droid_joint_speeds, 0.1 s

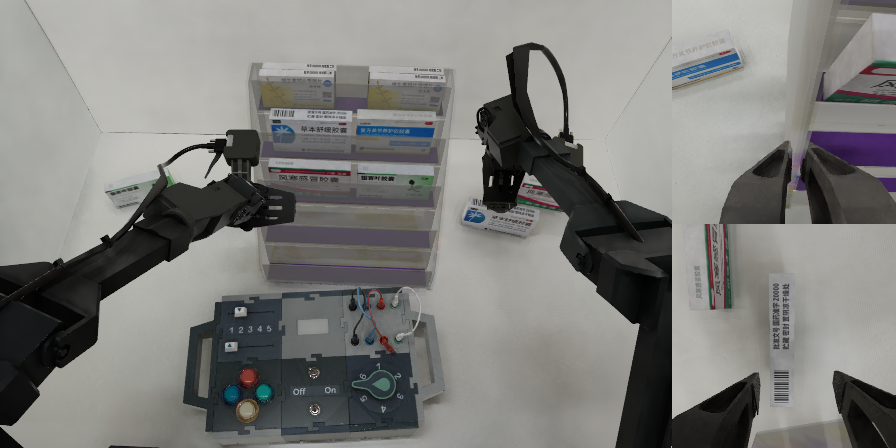R joints 9 37 -15 -17 72 118, 497 -263 131, -2 -26 -96, -98 21 -4, 50. L joints -22 13 24 20 26 -37, 440 154 150, 48 -2 -88, -2 -100 2, 4. Camera 14 7 862, 49 2 -87, 3 -100 0

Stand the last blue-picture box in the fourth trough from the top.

[-0.02, 0.09, -0.07, 0.00, 0.01, -0.02, 0.24, 0.00, 0.00, 0.00, 0.00, 0.00, 0.00, 1.00]
